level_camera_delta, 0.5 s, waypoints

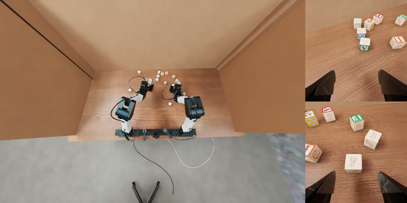R 249 857 462, 6 58 82, 100 2 -9, 64. L -17 814 473, 37 49 79, 91 -1 -42, 62. Camera 906, 1 95 32, 100 -1 0

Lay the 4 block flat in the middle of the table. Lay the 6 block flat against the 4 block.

R499491511503501498499 L547510553496513502497
